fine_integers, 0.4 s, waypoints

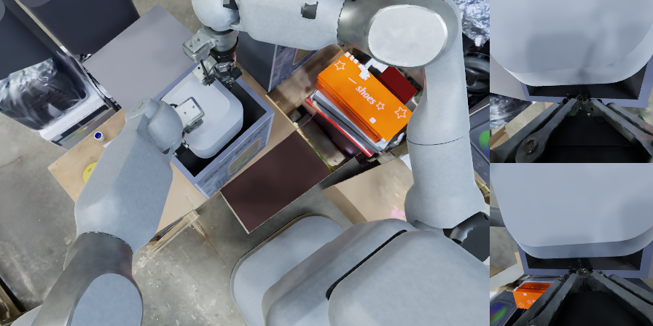R 538 -91 337, -16 8 -98, 97 18 -14, 0. L 503 92 336, 21 -8 -97, -98 -3 -21, 0. Camera 199 91 1204, 17 -12 -98, -58 -82 0
53771,-9132,33666,-19034,-22737,572,0,50320,9190,33572,-21702,21230,-3154,0

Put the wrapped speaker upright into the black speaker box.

52954,-8554,28666,-18936,-22388,452,0,49743,8374,28572,-21496,21680,-3421,108
